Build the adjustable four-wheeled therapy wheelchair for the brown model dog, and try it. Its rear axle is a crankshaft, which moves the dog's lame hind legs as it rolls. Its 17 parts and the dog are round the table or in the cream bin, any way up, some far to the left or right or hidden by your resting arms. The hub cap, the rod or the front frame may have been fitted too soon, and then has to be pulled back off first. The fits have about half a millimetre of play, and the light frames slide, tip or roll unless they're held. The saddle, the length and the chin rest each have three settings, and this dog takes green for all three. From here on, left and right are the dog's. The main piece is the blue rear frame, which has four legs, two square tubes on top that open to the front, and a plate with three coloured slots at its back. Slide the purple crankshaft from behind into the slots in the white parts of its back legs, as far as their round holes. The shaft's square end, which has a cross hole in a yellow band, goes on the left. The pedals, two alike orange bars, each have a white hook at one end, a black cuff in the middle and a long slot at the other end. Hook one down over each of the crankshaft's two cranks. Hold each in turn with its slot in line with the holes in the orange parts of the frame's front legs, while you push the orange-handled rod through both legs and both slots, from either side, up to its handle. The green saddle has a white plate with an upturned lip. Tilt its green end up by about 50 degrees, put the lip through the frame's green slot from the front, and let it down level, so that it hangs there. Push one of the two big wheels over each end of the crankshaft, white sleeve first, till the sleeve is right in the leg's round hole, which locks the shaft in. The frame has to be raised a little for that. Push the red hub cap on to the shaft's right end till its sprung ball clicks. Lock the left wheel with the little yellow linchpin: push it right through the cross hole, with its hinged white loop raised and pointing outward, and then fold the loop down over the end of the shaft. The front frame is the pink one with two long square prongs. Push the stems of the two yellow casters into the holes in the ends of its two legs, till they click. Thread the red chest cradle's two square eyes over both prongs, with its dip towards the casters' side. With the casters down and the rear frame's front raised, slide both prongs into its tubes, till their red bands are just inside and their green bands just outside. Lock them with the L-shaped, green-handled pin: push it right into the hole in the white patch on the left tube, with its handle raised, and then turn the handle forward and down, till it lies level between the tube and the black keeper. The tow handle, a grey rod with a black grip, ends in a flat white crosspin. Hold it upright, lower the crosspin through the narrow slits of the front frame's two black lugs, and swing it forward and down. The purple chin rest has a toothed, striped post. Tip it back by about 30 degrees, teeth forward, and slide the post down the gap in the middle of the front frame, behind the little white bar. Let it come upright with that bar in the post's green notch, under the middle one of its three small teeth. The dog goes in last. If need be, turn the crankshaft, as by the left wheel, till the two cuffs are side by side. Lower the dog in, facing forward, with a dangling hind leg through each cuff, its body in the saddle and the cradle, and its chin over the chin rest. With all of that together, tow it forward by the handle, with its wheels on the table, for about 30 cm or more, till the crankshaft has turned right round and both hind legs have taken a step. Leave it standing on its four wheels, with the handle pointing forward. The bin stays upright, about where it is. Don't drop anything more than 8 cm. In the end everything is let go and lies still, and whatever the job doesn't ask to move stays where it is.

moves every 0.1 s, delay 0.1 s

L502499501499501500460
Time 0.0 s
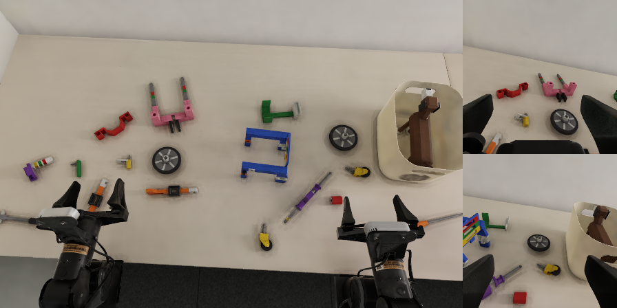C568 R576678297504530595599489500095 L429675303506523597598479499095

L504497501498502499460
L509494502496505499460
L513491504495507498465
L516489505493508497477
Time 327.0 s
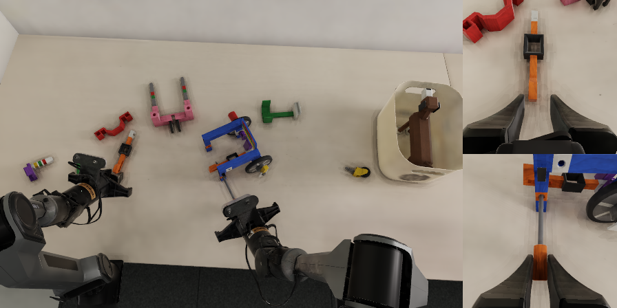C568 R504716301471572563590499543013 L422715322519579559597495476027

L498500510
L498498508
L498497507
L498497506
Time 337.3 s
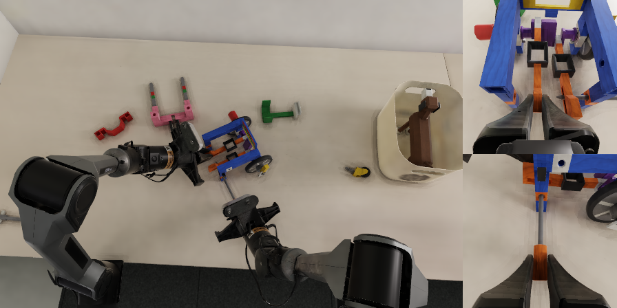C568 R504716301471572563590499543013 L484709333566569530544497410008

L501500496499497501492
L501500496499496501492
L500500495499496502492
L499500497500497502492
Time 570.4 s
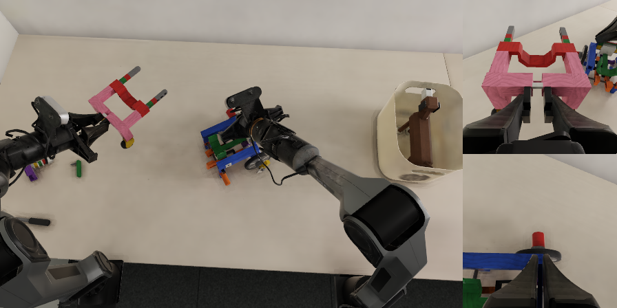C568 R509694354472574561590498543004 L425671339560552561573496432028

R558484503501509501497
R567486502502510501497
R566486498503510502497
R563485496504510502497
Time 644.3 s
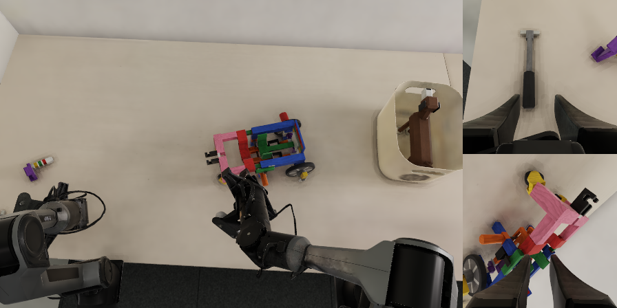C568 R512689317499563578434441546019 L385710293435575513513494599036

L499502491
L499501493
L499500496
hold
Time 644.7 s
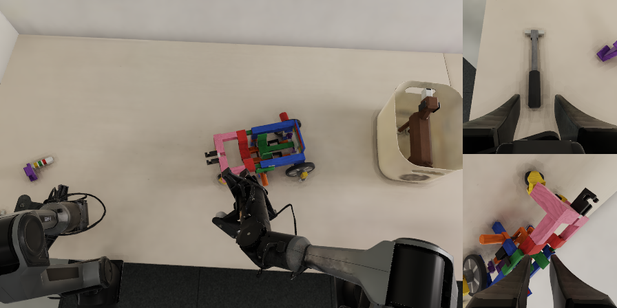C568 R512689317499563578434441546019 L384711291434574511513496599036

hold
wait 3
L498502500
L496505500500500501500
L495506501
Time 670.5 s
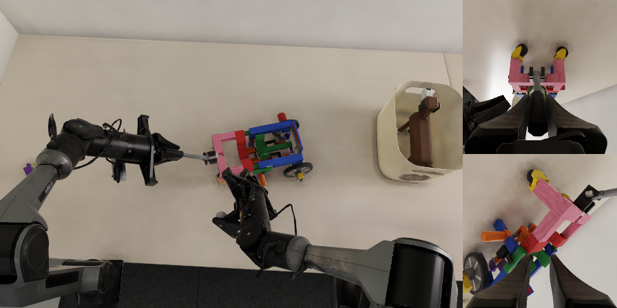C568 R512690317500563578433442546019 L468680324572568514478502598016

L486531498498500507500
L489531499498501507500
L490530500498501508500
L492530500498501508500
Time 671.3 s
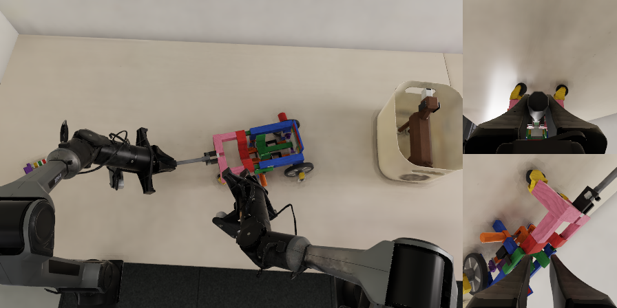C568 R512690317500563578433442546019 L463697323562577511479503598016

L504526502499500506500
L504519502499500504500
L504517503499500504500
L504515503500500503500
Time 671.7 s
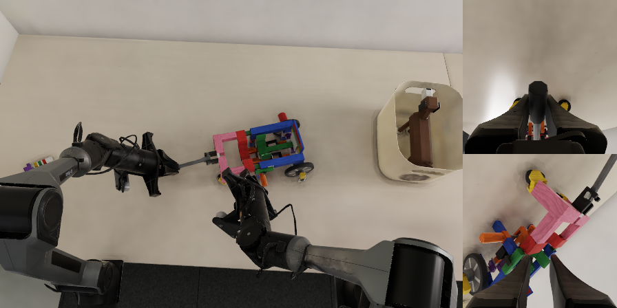C568 R512690317500563578433442546019 L465703323558580510478503598016

L504515503500500503500
L504513503500500503500
L503510503
L503510503
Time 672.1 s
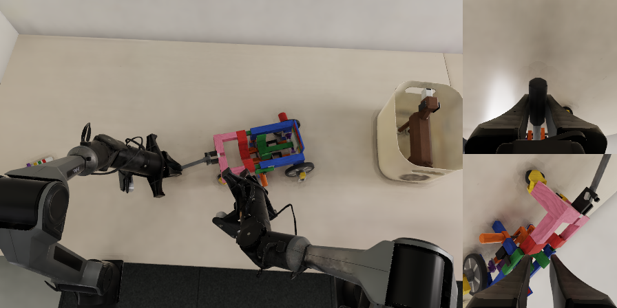C568 R512690317500563578433442546019 L466707323557582510479503598016

L503510503500500503500
L504511503500500503500
L503509503
L501506503
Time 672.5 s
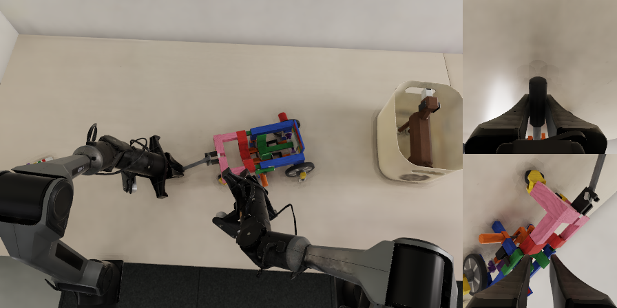C568 R512690317500563578433442546019 L467709323555583510479503598016

L500504504
L500503504
L500503504
L500503504
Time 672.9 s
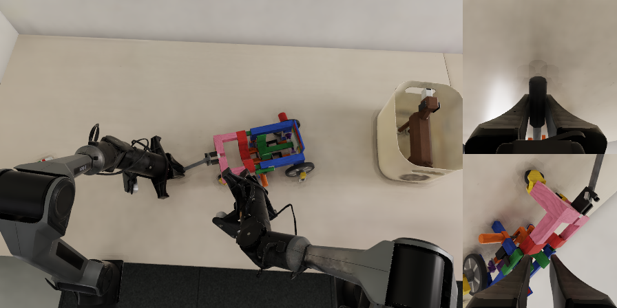C568 R512690317500563578433442546019 L468710323555583509479503598016

L499502504
L499501504
L499500503
L499500502
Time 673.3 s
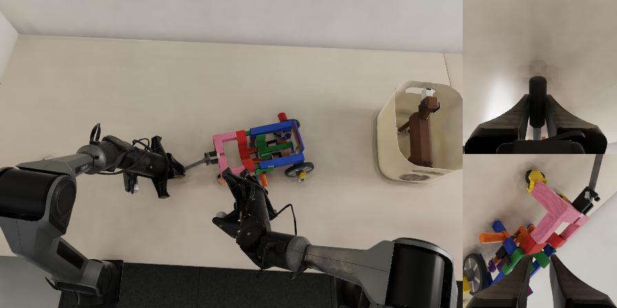C568 R512690317500563578433442546019 L468710324554583510479503598016

hold
hold
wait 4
L500500500500500500514
L500500500500500500512
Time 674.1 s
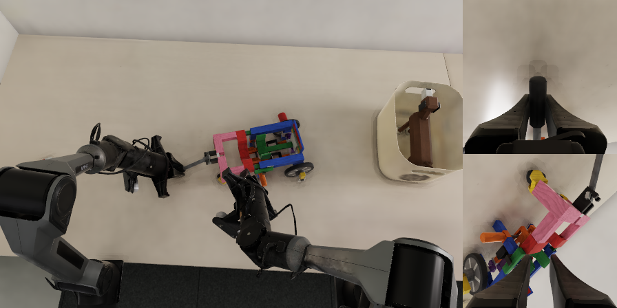C568 R512690317500563578433442546019 L467710324554584510478502598021

L500500500500500500506
hold
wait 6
R502499501499504504500 L499496499
R503498502498508508500 L497493499
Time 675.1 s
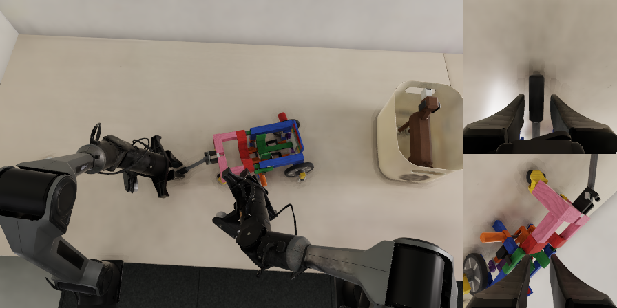C568 R512690317500563578434441547019 L467711324554584510479502598027

R506495504496516516500 L490485499
R509491506494524523500 L485478500500500500500
R511488507492530529500 L471482508498499504505
R511486506492532532500 L459489516496499508505
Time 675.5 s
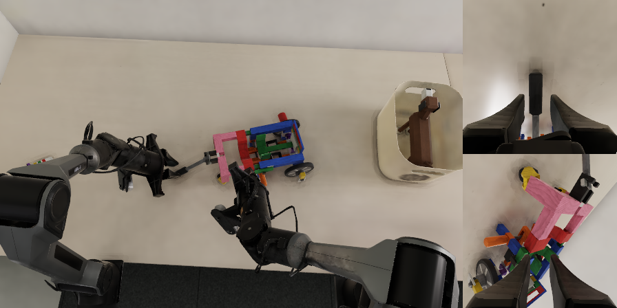C568 R515689318503567574457434561019 L463706325553584509479503598029

R510486505492533533500 L444496521494497513500
R509486504493533533500 L435502521492496516500
R507485504493533533500 L430505517491494517500
R506485503493533533500 L428505514491493518500
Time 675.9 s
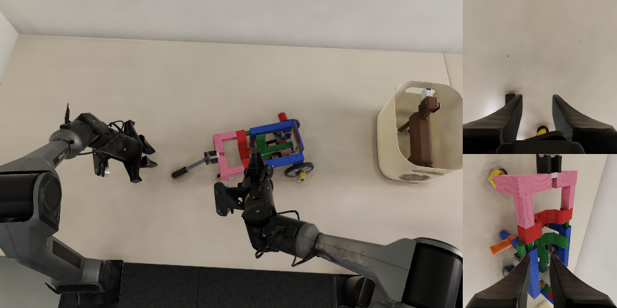C568 R518687318505574568506432573019 L444706333538592506475504597031

R505484503492533533500 L426504511491492518500
R504483502492533533500 L426503508491491518500
R502482502492533533500 L425501504492490519500
R501481501493532533500 L425499502492489519500
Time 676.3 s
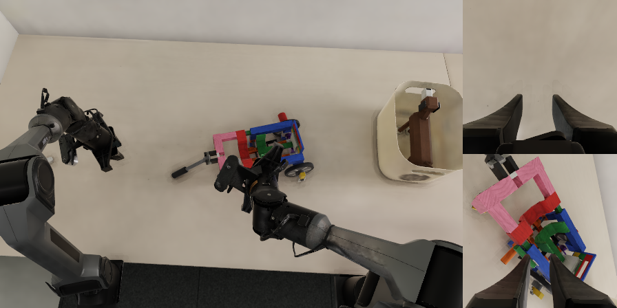C568 R519684318502580560554448567019 L421707338519598501465506594031

R500479501493532533500 L425497499493488519500
R500478501492532533500 L424495497493488519500
R498476501492532533500 L425493494493488519500
R497475501491532533500 L426491492493488520500
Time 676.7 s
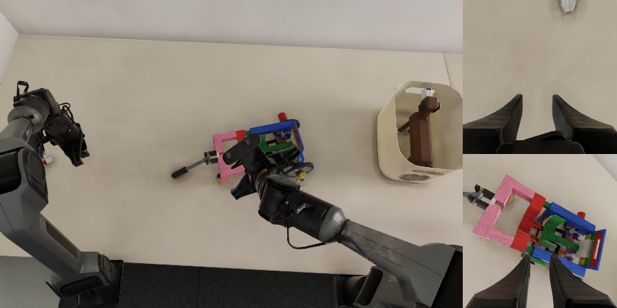C568 R518679317494584554587478544019 L397706340498600496453503588031

R496474501491532533500 L436492490494489517500
R496472501491531534500 L446493490495490515500
R495470501491530534500 L466501492497493509500
R494468501491530534500 L481508494498496505500
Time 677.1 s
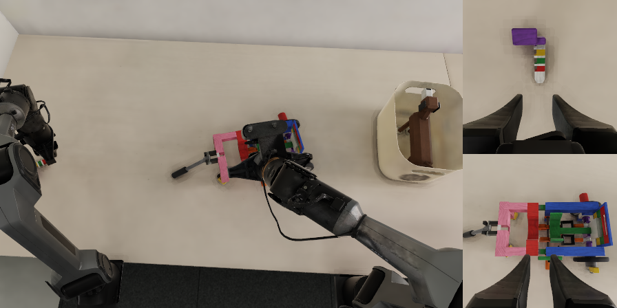C568 R516672317484585549599513510019 L379705338482598490444498583031

R493465501490529535500 L492508496
R493464501490529535500 L496505498
R493461500489528535500 L498503498
R493459500489527535500 L498502497
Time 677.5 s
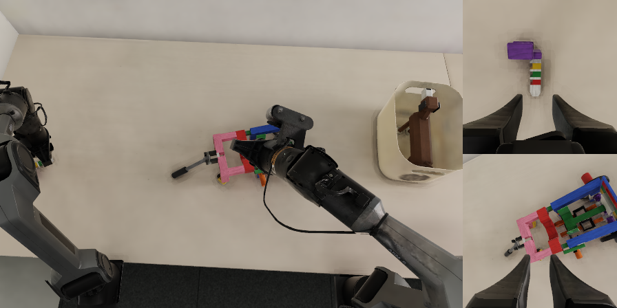C568 R512663317470582548585546474019 L377707338481597489443498582031

R494461500490524532500 L498502497
R495463500491521529500 L498502497
R497470500493516522500 L499502497
R498475500495511517500 L500501498
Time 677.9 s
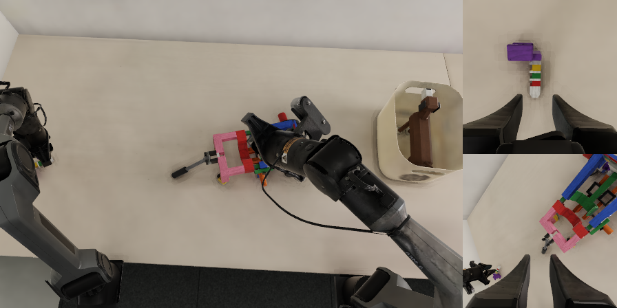C568 R509652317458577549558564449019 L377707337480597489443498582031

R499483500498506511500
R499488500500503506500
R500491500501501504500
R500492500502500503500
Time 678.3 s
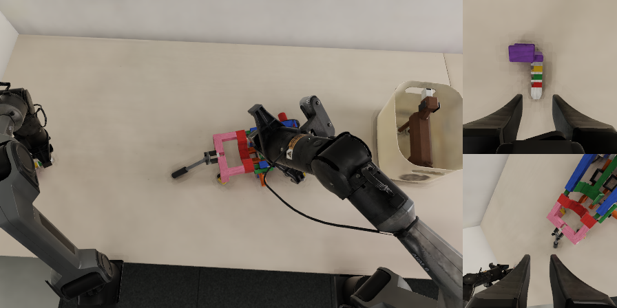C568 R509649317455575548550566444019 L377707337480597489443498582031

R500492501502500502500
R500492501502500502500
R500493501
R500494501
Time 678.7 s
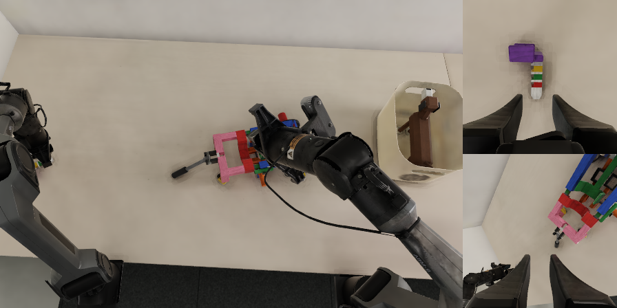C568 R509648317454574549549567444019 L377707337480597489443498582031

R499496501
R499498501
hold
hold
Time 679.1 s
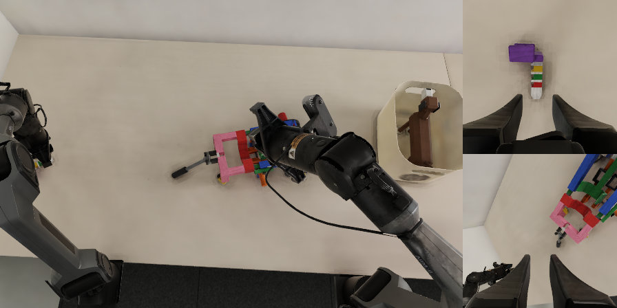C568 R509647317454574549549568445019 L377707337480597489443498582031

L499503500
L498505499
L498507498
L497509497
L498508498
L498508498
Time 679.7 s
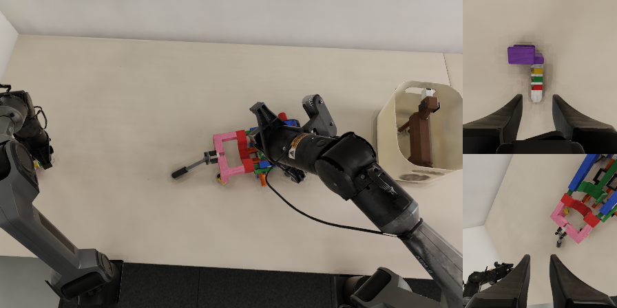C568 R509647317454574550549568445019 L376709336480597489443498582031

L498509498499500501500
L498508498
L498508498
L498509499
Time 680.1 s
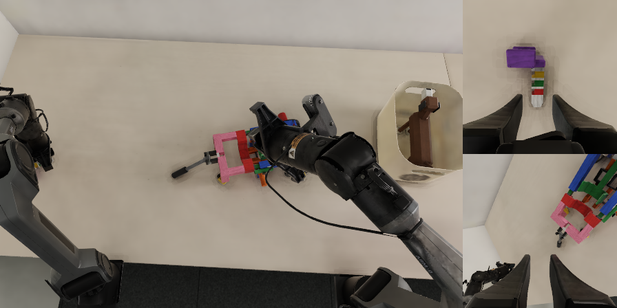C568 R509647317454573550549568445019 L376711336479597488443498582031

L499508499
L498508499
L498509499
L498508499
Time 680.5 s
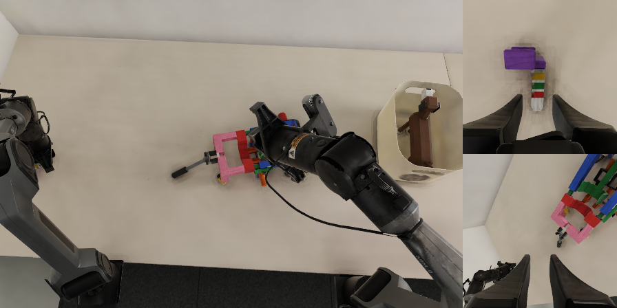C568 R509647317454573550549568445019 L375714336479597488443498582031

L498508499
L498509498
L498508498
L499507499
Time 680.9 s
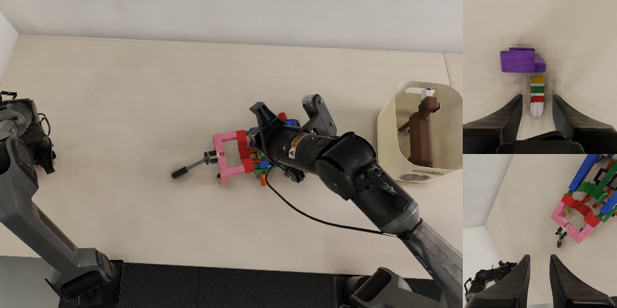C568 R509647317454573550549568445019 L375716335479597488443498582031

L499504499
L500503499
L500502499
hold
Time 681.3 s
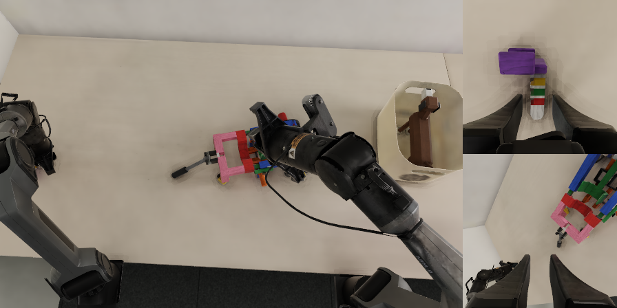C568 R509647317454573550549568445019 L374717335479597488443498582031

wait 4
L500500500500500500468
L500500500500500500468
L500500500500500500482
L500500500500500500487
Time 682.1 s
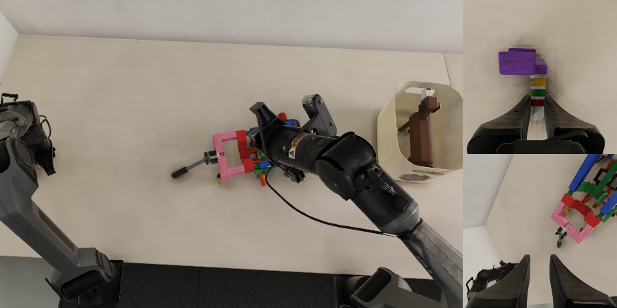C568 R509647317454573550549568445019 L374717335479597488443498582013

L500500500500500500487
L500500500500500500487
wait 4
L500498500
L500495500
L500487500
L500478500
L502473511502512503490
L504470524505523506490
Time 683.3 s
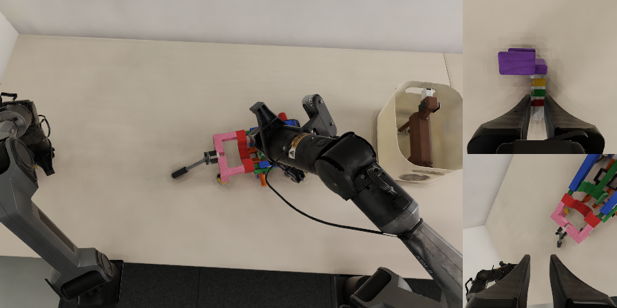C568 R509647317454573550549568445019 L374714334479597487444499583013

L508473535508534509490
L512476541509541511490
L517479543509543511490
L520479542508544512490
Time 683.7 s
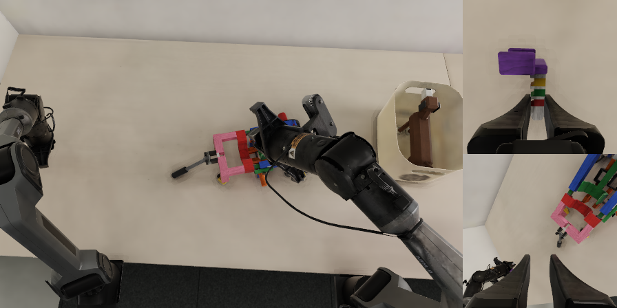C568 R509647317454573550549568445019 L378708344469595505480488597013

L525478542508543512490
L528476541508543513490
L533475540508543513490
L537474538508544514490
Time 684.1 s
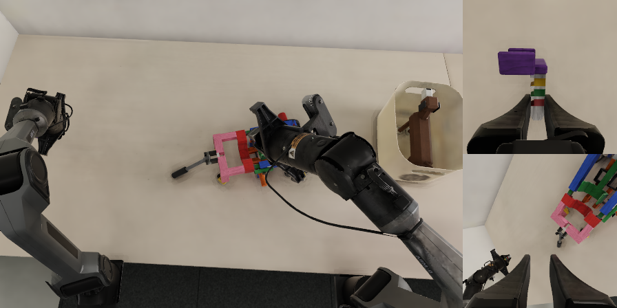C568 R509647317454573550549568445019 L386703354465590528528482594014

L543474536509544514490
L546473534509543514490
L551472530510543514490
L554472528510543514490
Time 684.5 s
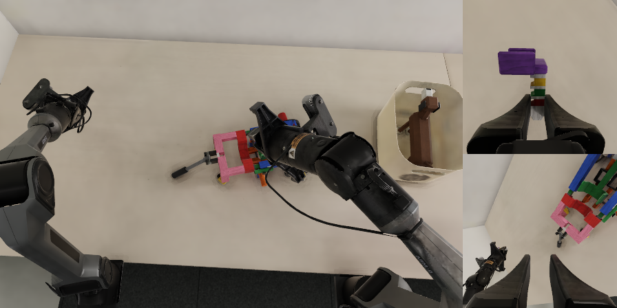C568 R509647317454573550549568445019 L399698362472582550570482569014

L558471523511543514490
L560471520511543515490
L564471514512542515490
L566471511512542514490
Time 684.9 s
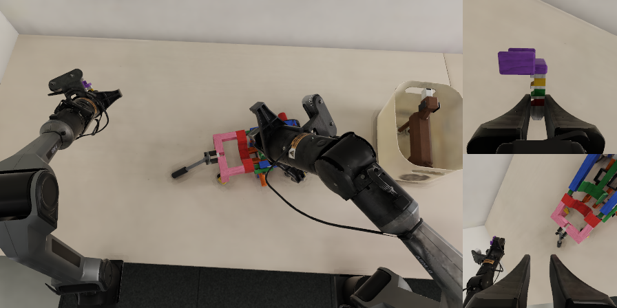C568 R509647317454573550549568445019 L416692367488574567595490528014

L569472505513542514490
L570472500514542514490
L571472493514542513490
L572473489514542512490
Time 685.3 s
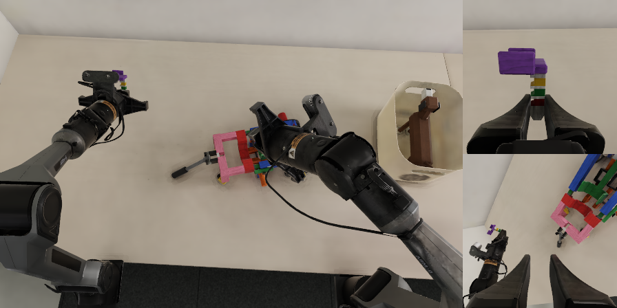C568 R509647317454573550549568445019 L436687367511565576598504482014

L572474482515541511490
L573475476516541511490
L571475469518541511490
L569475465518541510490
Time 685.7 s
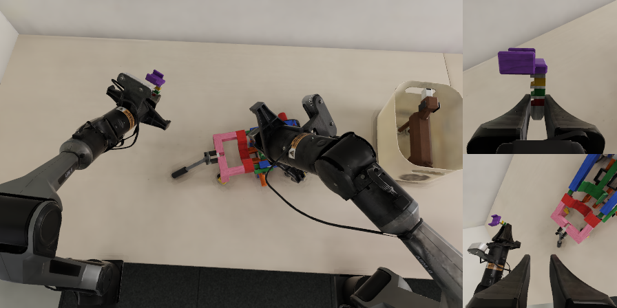C568 R509647317454573550549568445019 L457682360538557573579521443014

L565477459518540508490
L562478455518539507490
R494502506497503502536 L554480455517535505490
R488503512494505503536 L546482458516531504490
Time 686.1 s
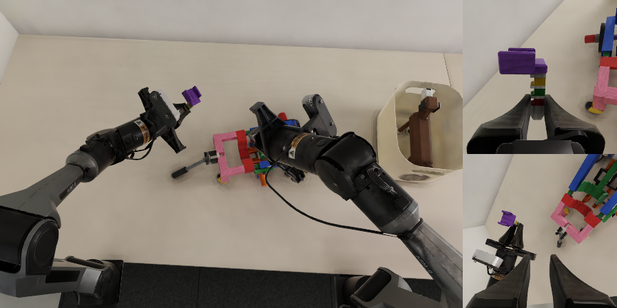C568 R508647318454573550548568445032 L475677348562550560546539420014

R476509523487511506523 L534484467513523502490
R468516531482515507505 L525486474510517501490
R466524532479517507500 L515489485506509500490
R468529530478517507500 L508490492504505499490
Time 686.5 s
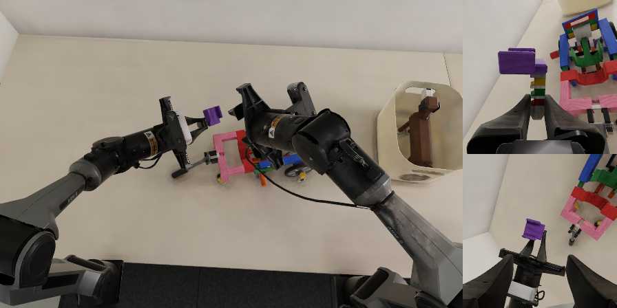C568 R498650328454576546534563430055 L483675339572547551528548417014

R477527521484512504500 L505491497503502498490
R485524512490507502500 L504491498503502498490
R494515504495503500500 L503491499503501498490
R498507500 L503491499502501498490
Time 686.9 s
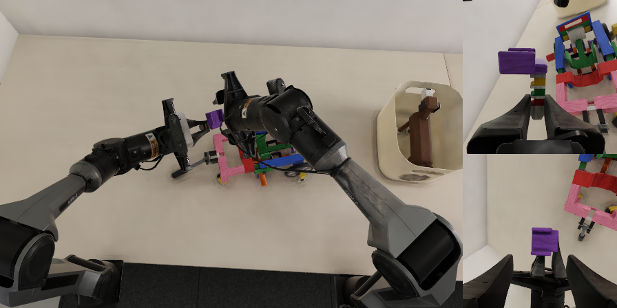C568 R492657334456580540524554419055 L483675339573546550526549417014

R499502499 L503493500
L502495500
L502497500
L501497501
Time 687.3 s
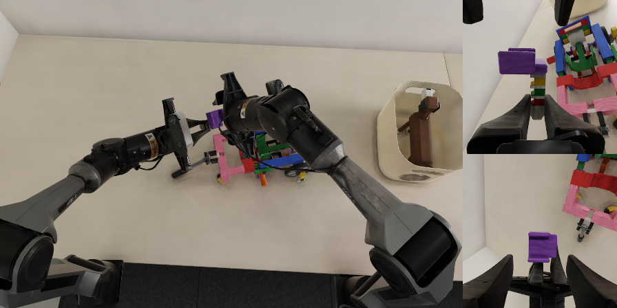C568 R492658335456580540524554419055 L484674338574545550526550417014

L501498501
hold
hold
hold
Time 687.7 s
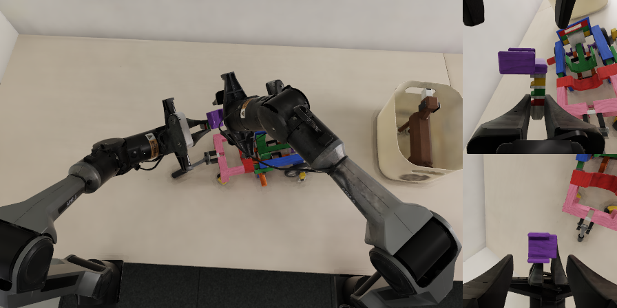C568 R492657335456580540523554419055 L484674338574545550526549417014

R498507502501500502500
R496513504502500504500
R493518506502499504500
R491519507502499502500
R492515507
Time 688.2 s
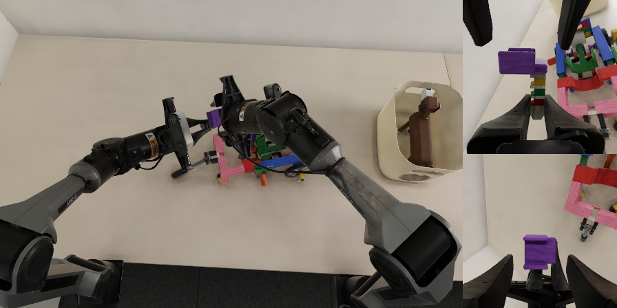C568 R489661336452578541521556420055 L484673339574544550526549417014

R494514506
R497510503
R499507501
R500504499
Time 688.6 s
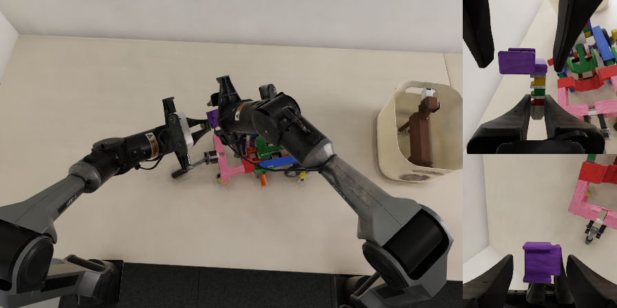C568 R488664338452577542520556420055 L484673339574544550526549417014

R501504499
R501504499
R501504499
R501503499
hold
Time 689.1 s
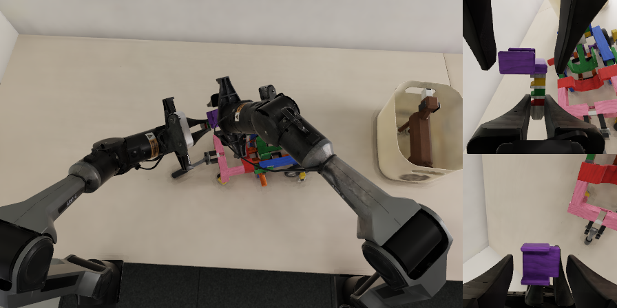C568 R488665338453577542521556420055 L484673339574544550526549417014

hold
hold
hold
R500499500500500500460
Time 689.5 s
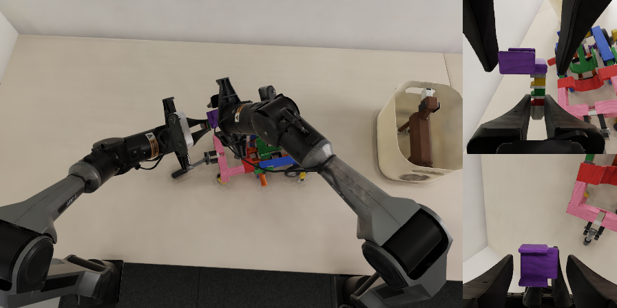C568 R488665338453578542521556420055 L484673339574544550526550417014

R500500500500500500460
R500499500500500500460
R500500500500500500464
R500500500500500500464
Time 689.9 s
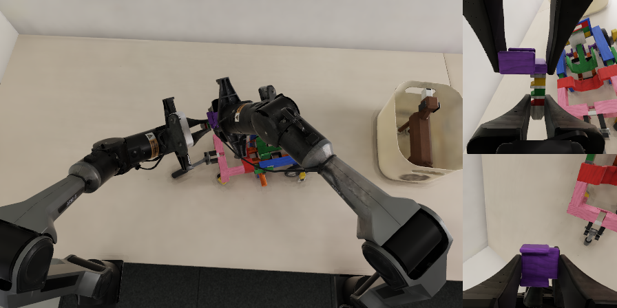C568 R488665338453577542521556420037 L484673339574544550526550417014

R500500500500500500464
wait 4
L499500500500500500514
L500500500500500500509
L500500500500500500506
hold
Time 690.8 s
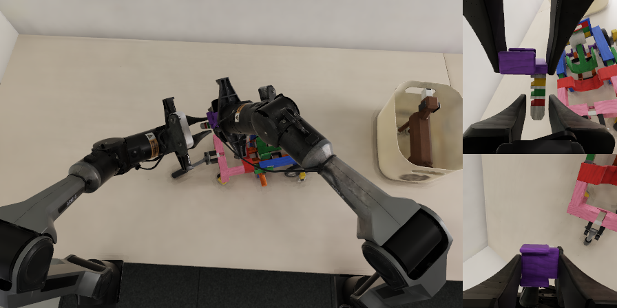C568 R488665338453577542521556420037 L484673339574544550526549417023

hold
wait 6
L495498497
L491495494
L493496494
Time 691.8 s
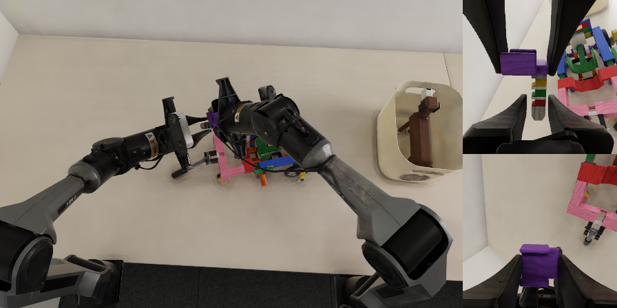C568 R488665338452577542521556420037 L483672339574544551527550418022

L492499492
L492500492
L491500491
L492502491
